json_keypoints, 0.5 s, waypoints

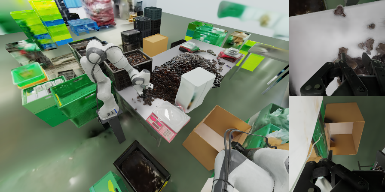R 345 -440 399, 48 2 -88, 0 100 2, 87. L 322 380 100, -13 1 -99, 8 100 0, 39. Camera -131 -254 994, 40 54 -74, 80 -60 0
{"right": {"points": [287.6, -442.5, 504.6, 345.0, -493.3, 397.8, 344.7, -386.2, 400.5]}, "left": {"points": [337.9, 379.3, 219.3, 324.8, 409.5, 100.2, 319.8, 350.8, 100.5]}}

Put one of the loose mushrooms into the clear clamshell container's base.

{"right": {"points": [287.6, -442.5, 504.6, 345.0, -493.5, 397.9, 344.7, -386.1, 400.5]}, "left": {"points": [326.9, 396.3, 202.6, 333.2, 419.6, 81.4, 300.5, 371.1, 84.6]}}
